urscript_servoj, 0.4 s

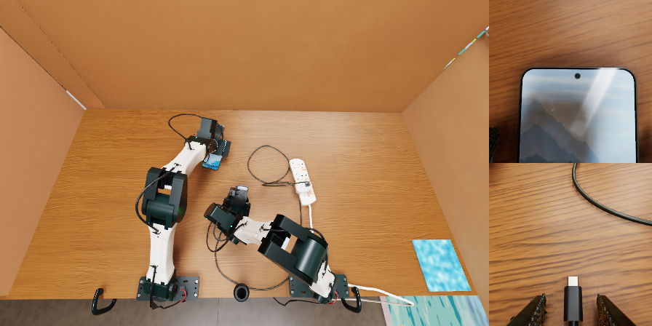R joints 59 120 57 2 53 55, 328 13 19, 83 -18 -52, -22 -98 0, 34. L joints -12 136 102 -24 3 2, 556 116 28, 50 -16 -85, -29 -96 0, 96. Camera 63 12 851, 44 -2 -90, -1 -100 2
servoj([1.0309, 2.0892, 0.9902, 0.0336, 0.9258, 0.9679]) # right
rq_move(165) # right
servoj([-0.2150, 2.3751, 1.7750, -0.4265, 0.0523, 0.0422]) # left
rq_move(0) # left

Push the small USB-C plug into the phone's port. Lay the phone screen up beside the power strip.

servoj([1.0237, 2.1009, 0.9865, 0.0512, 0.9214, 0.9547]) # right
rq_move(167) # right
servoj([-0.2231, 2.4284, 1.8050, -0.3936, 0.0475, 0.0322]) # left
